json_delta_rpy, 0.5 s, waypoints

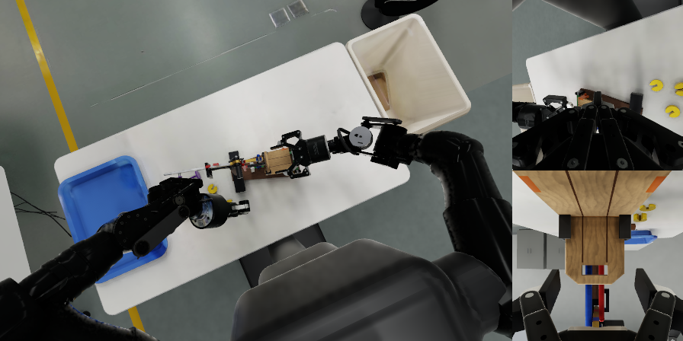R 337 -47 131, 14 91 -40, -99 15 0, 75. L 224 88 237, -19 -48 -86, 10 86 -50, 0. Camera 235 51 926, 11 -4 -99, -33 -94 0

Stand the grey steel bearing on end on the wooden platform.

{"right": {"position": {"x": 1.5, "y": -13.0, "z": 14.8}, "rotation": {"roll": -0.3, "pitch": -0.2, "yaw": -0.3}, "grip": 0.85}, "left": {"rotation": {"roll": 0.0, "pitch": -0.1, "yaw": 0.0}}}
